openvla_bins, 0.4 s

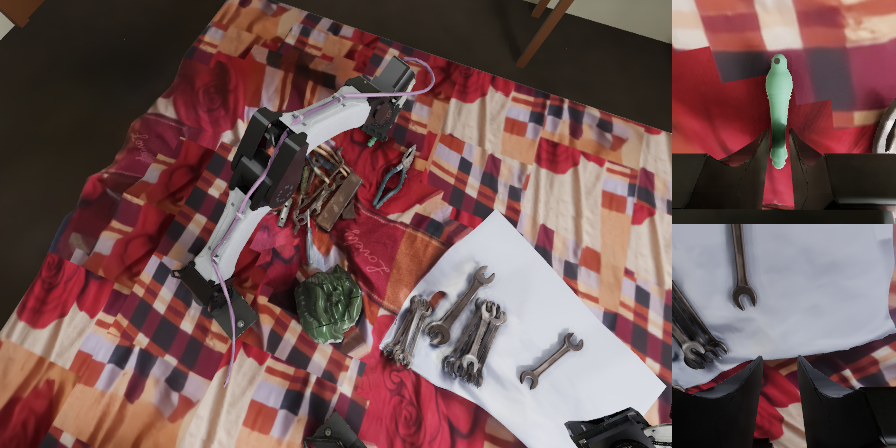R 418 357 529, 33 6 94, 55 80 -24, 32. L 111 -246 835, 27 -17 95, 84 53 -14, 18. Camera 756, 0 -30 -95

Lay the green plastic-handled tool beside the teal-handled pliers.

128 128 128 128 128 128 94 128 128 128 128 128 128 0
